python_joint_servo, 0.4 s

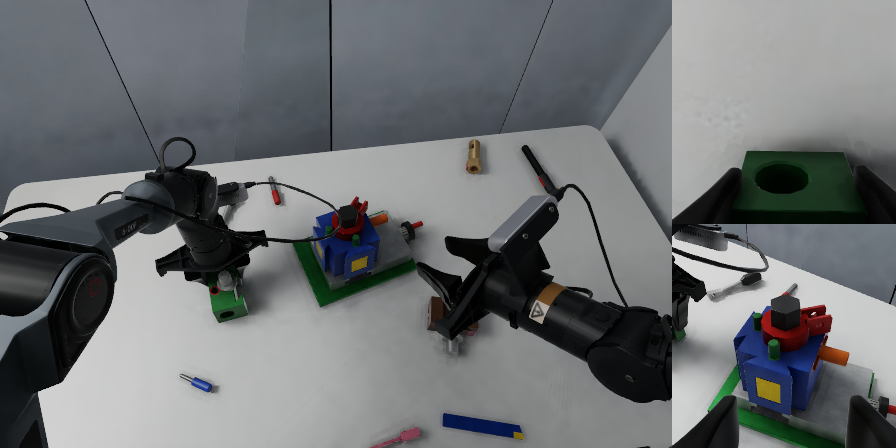R joints 37 71 -19 6 -22 -7, 272 -118 208, 74 52 -42, 58 -81 1, 47. L joints -17 124 -80 0 48 -29, 384 182 34, 1 0 -100, 18 -98 1, 49. Camera 10 48 710, 55 -8 -83, -14 -99 0
right.servo_j([0.642, 1.246, -0.336, 0.099, -0.382, -0.118])
right.gripper.move(0.047)
left.servo_j([-0.300, 2.166, -1.399, 0.003, 0.842, -0.501])
left.gripper.move(0.049)

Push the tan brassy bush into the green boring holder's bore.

right.gripper.move(0.048)
left.servo_j([-0.298, 2.118, -1.417, 0.000, 0.917, -0.495])
left.gripper.move(0.005)
